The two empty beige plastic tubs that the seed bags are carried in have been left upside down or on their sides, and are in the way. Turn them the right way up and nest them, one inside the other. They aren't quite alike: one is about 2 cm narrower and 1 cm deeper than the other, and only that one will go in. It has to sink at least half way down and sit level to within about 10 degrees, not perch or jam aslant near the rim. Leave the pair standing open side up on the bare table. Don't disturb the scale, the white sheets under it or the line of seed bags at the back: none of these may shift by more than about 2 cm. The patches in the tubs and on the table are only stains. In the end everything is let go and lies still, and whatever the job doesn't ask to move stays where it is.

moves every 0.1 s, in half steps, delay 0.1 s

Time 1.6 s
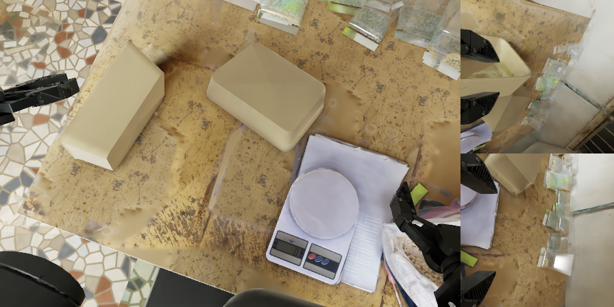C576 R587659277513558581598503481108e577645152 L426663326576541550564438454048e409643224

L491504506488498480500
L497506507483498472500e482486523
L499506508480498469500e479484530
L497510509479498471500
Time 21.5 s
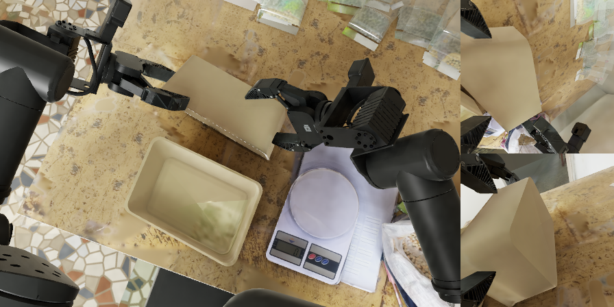C576 R511677312431568526549569447109e587642221 L483677325585552491530439427109e407635255

R490492514 L525502494495506497500
R490494512503498506500 L523504494497506496500
R488494512505498505500 L523506492497504494500
R486492513505498503500e508488511 L521508490495504495500
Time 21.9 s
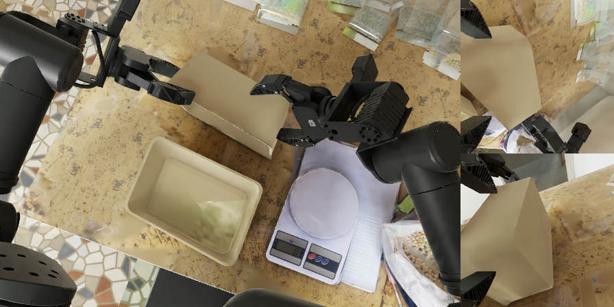C576 R513678315431568526549570447109e588639223 L485677328585552490530438427109e409635259

R488494510e510488512 L518508489495504497500
R489496508 L522508488497504496500
R489496508 L522508488497504494500
R489496504 L520508486495504495500
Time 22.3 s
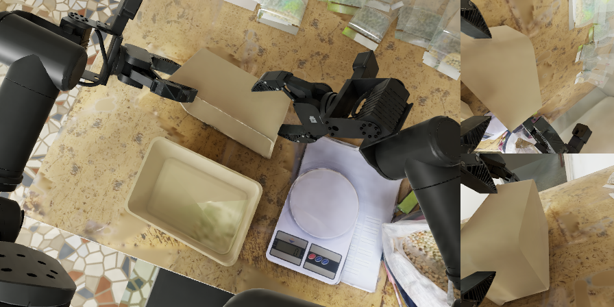C576 R514679317431568527549570448109e590638225 L486679329585552491530439427109e410635260

R484494501 L517504483495504497500
R482494499 L515502481495504497500
R482492499 L513500481495504497500
R482492499 L513500481495504497500
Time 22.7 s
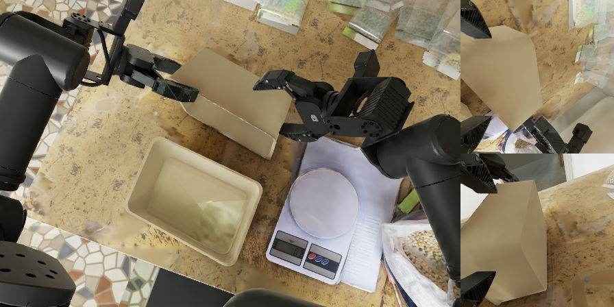C576 R514679318432568527549570448109e590637225 L486680330585552491530438427109e411635260

R482492499 L513500481495504497500
R481492497 L513500481495504497500
R481492497 L513500483497504496500
R481492497 L513500483497504496500
R481492497 L513500483495504497500
R481492497 L513500483495504497500
R481492497 L513500483495504497500
R482492499 L513498481495504497500
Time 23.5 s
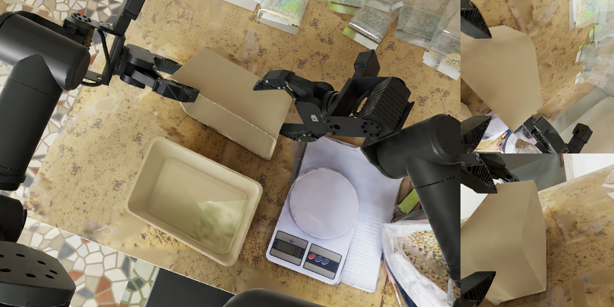C576 R514680318432568527549570448109e590637225 L486680330585552491530438427109e411635260

R482492499 L513498481495504497500
R482490499 L513498483497504496500
R482490499 L513498483497504494500
R482490499 L513498483497504494500
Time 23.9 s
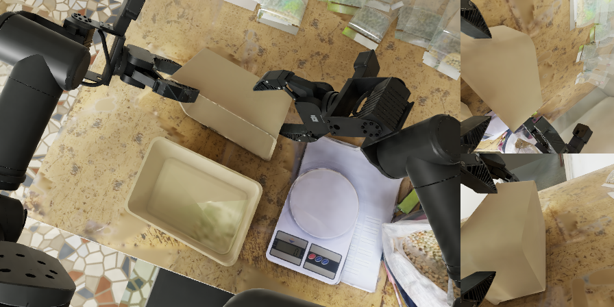C576 R514680317432568527549570448109e590637225 L486680329585552490530438427109e411635260

R482490499 L513498483497504496500
R482490499 L513498483495504497500
R482490499 L513498483495504497500
R482490499 L513496483497504496500
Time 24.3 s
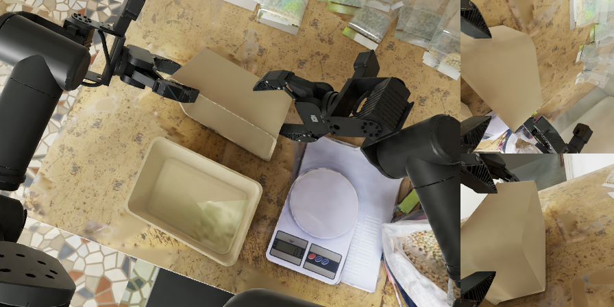C576 R514680317432568527549570448109e590637225 L486680329585552490530438427109e411635260

R482490499 L513496483497504496500
R482490499 L513496483497504494500
R480490501516498497500 L516498485506504489500
R480492503527498489500 L518500485515504483500
R479492498530498487500 L517504483519504482500
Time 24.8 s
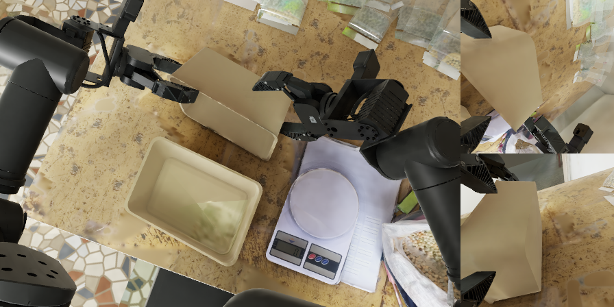C576 R514680318435569531552571452109e590638224 L487680330586550493528441424109e410636258

R477492494530498487500 L517504481519504480500
R474490490531496489500 L515504481519504480500
R472490489531494489500 L513506480519504480500
R474492488528496487500 L512504478519504480500
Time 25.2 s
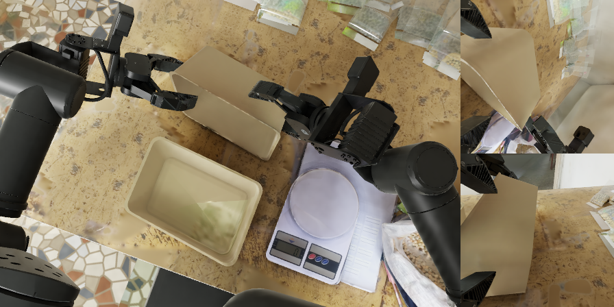C576 R515680319444569546562571468109e592641218 L487681331591541501522453415109e411640250

R471492487528496487500 L510506478517504483500
R471492485531496489500 L510506478517504483500
R471492485531494489500 L510506478519504482500
R471486487527494489500 L511500482517504483500
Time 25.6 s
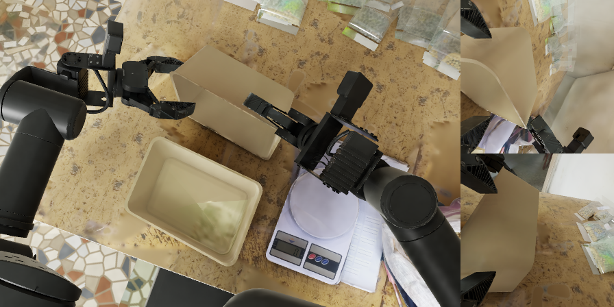C576 R515681319454565561572567483109e593643212 L487682330595531506517466408109e412643243

R472480491523494490500 L514494487514506485500
R481466505503496506500 L520482501494504499500
R489456520485496519500 L526470512477504510500
R508454543481498520500 L534466519474506515500
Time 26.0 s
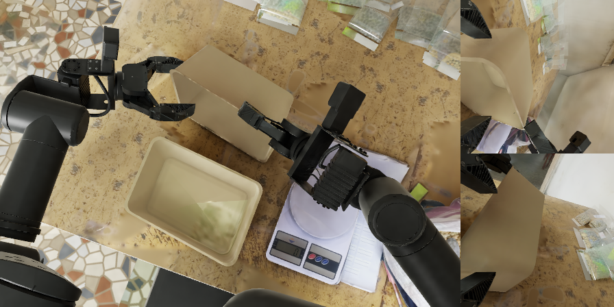C576 R514680317455564563575565487109e593643210 L488681331596527507516467407109e414644244

R512464549479500520500 L536476522472506515500
R515472550477500520500 L539484526472504515500
R514476554479500520500 L540484532472504515500
R514480556479500520500 L540490532470504515500
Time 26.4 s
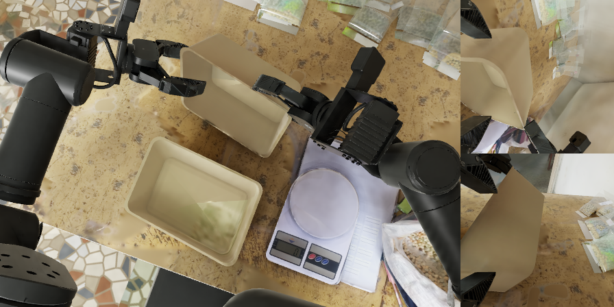C576 R519677325447568550566570474109e593638221 L492677338592540500522451416109e416640258

R514482554477500522500 L540490534470504515500
R518490560481500520500 L545498539474506513500
R522496567485500517500 L549506546477504510500
R518508560499500504500 L548518542494504499500
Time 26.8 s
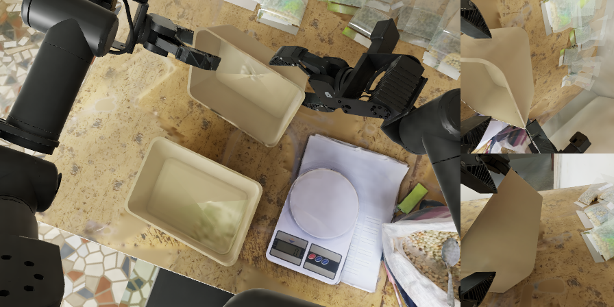C576 R525678335439569539557572461109e591630233 L498678347586550491528439426109e424633275

R513516553515500493500 L545524537510504490500
R497522529523496490500 L529536515518502485500
R486526513524496488500 L520538501521502482500
R478524500523496490500 L510540490519502482500
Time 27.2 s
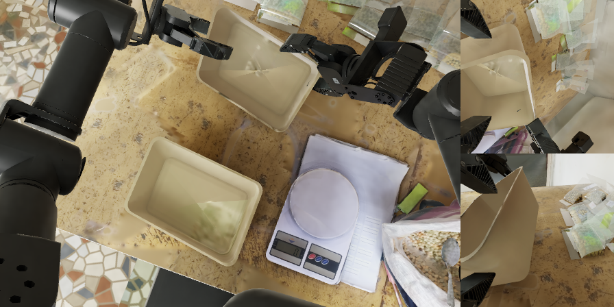C576 R531684345444569546562572467109e589626239 L503684355588546495524445420109e432632279

R474522490517496495500 L510534486514502485500
R472516491514496498500 L508528486510502488500
R475506494510496498500 L510516488505502493500
R477502494508496501500e507502495 L508514488503502495500
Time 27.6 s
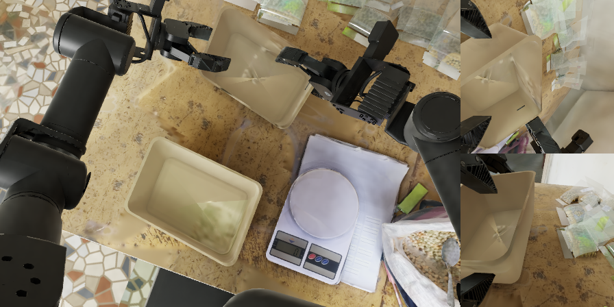C576 R530689344449567553567570475109e590630234 L503690355592540499520452415109e433636275

R477500498508496501500e507500495 L510512490505502493500
R479502496506496499500 L510514488503502493500
R477498498506496501500 L508512490
R477498498508496501500 L508510490503502495500
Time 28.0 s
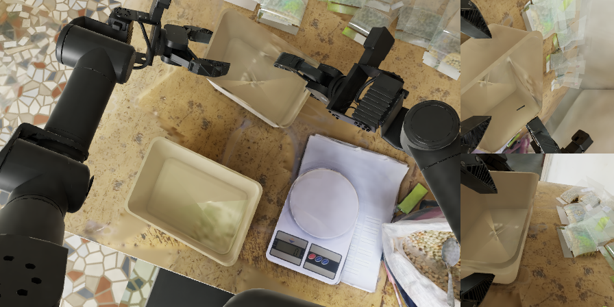C576 R530692344450567556569569478109e591630233 L503693355593537501519455413109e433638274

R477500496506496501500 L510508490505502495500
R477500496505496503500 L510510490
R477496496 L509506492
R477492496 L511500492
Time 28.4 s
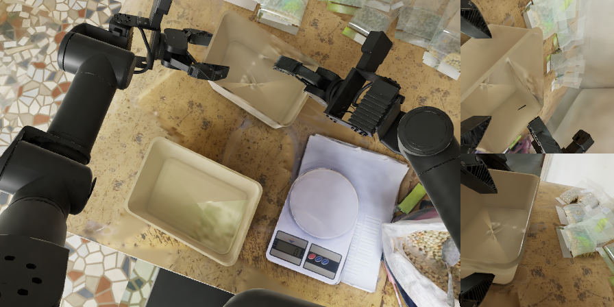C576 R530693344451566557570569480109e592631232 L503694354593536502519457412109e434638274

R477490498 L511496494
R479490498 L511496494
R479490498 L511496494
R477490498 L511496492
R477490498 L511496492
R477490498 L511498494
R477490498 L511498494
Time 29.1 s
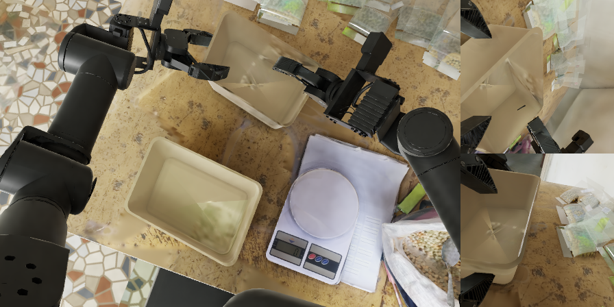C576 R530694344451566557570569480109e592631231 L503695354593536502519457412109e434638274

R477490498 L509498492
R477490498 L509498492
R477490498 L509498492
R477490498 L509498492
R480494499 L511500494
R480498501 L511504496
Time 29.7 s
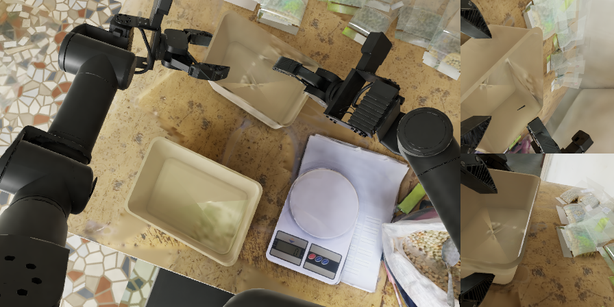C576 R530694344451566557570569480109e592631231 L503695354593536502519457412109e434638274

R489500498 L505506503
R497498492 L495506509
R510490486 L486494513
R521488482 L477484518
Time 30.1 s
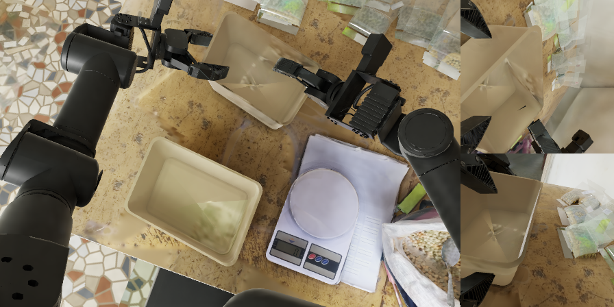C576 R530694343449564557569570482109e593631231 L503696355594535501517456412109e436637277

R527472481502500498500 L474462517
R527460479 L480444514
R528452477505502493500 L487430508504502499500
R534456474506504487500 L492426501504504501500
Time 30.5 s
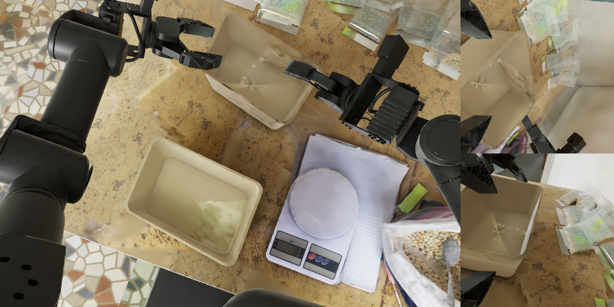C576 R535689340450565557570569482109e597631227 L500689358594535500517456412108e434635277

R533468466510502478500 L497438494511510504490
R538482461513504471500 L498454490515516505490
R537492457513504469500 L501478480518522509460
R537498453511504470500 L502488475522528512460
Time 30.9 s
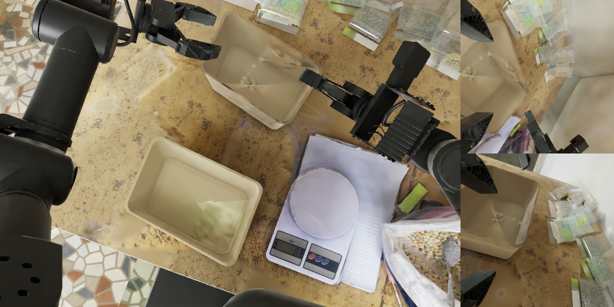C576 R544682334464568564580558484109e604631219 L499677357593537496511462408102e428634276

R537498453513504467500 L505494469524530512460
R537498453513504467500 L504496467524528512470
R534498451511504468500 L505500459522528512482
R537500453511504468500e508510452 L506502454522528512491
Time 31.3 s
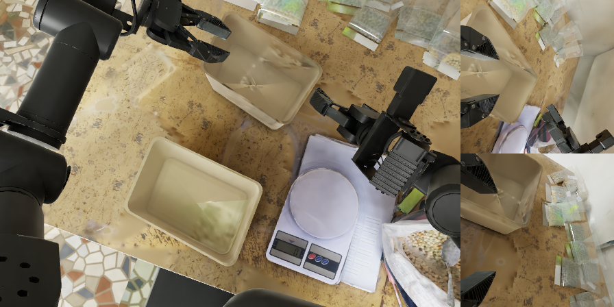C576 R555681325486568572592536484109e610631208 L500675350586547483492480402052e426632277

R535500453513504469500e506510452 L506502452522528512500
R537500453513504469500 L506502452522530512500
R535500455511504470500 L506504454522528510500
R530500460508504474500 L505502461520524509500
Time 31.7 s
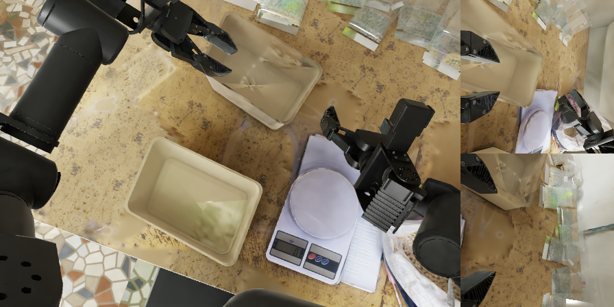C576 R564680317505561579598514483109e612631200 L502675341578558475473495404047e423632275

R519502468505502481500 L501502469514518508500
R505502483503500491500 L501502473514518508500e482486501
R497502492 L501502473514518508500e480484503
L502500477514516508500
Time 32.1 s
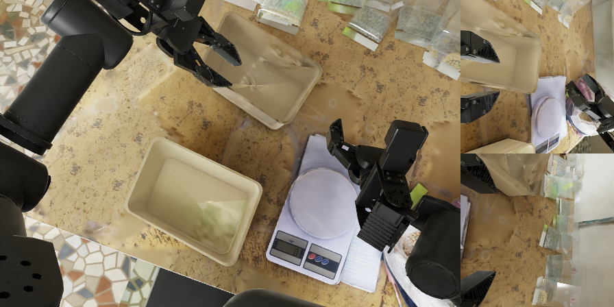C576 R568680312514558580598503481109e613631196 L502676334570565471459503409047e420631275

L504500485511510504500
R496500499 L502500487509510505500
R496500499 L500502488509510505500
L502500487509510505500
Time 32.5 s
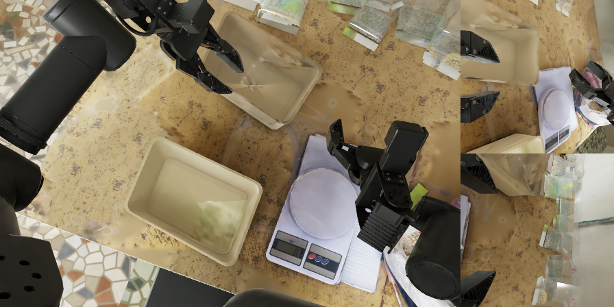C576 R568680312514558580598503481109e613631196 L503676331565570470452508413047e418629275

L500500490509510505500
L500498490509510505500
L501498492507508503500
L501498494502504502500e491488506
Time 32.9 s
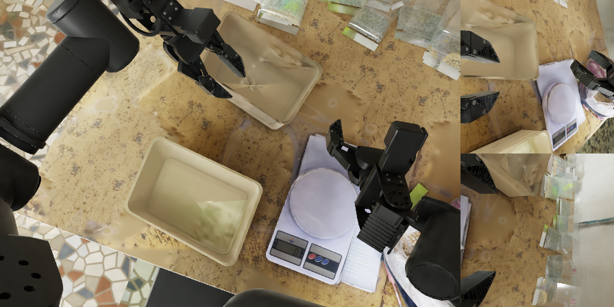C576 R568680312513558581598503481109e613631196 L503676329561573470445512417047e417629275

Le493488505
hold
hold
hold
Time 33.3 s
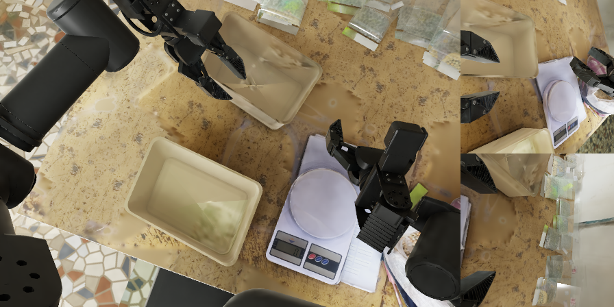C576 R568680312513558581598503481109e613631196 L503676328560574470444512418047e417627276

hold
L501512504
L501526504500502500500
L504546501
L507558503500504500500
L506564501
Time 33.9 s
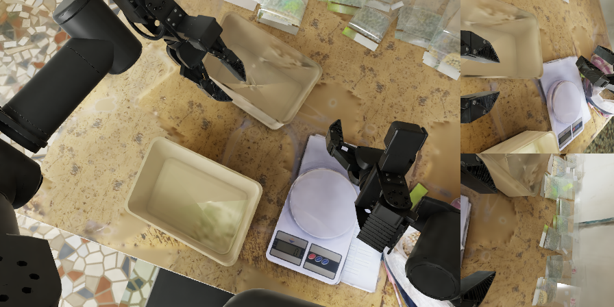C576 R568680312513558581598503481109e613631196 L504682329560574469443512419047e419629276

L507564503498504500500
L504538501498504500460
L502512500500500500460
L500500500500500500463
